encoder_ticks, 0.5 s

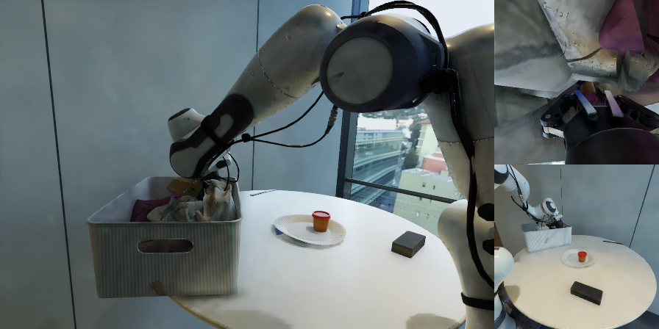R joints 49 28 -44 -100 -10 120 96, 651 34 52, 6 -45 -89, 99 14 0, 45. Camera 35 477 339, 74 -65 -16, -66 -75 3
2611,2371,1550,909,1930,3419,3143,45

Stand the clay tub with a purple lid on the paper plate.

2610,2372,1546,909,1926,3419,3142,0
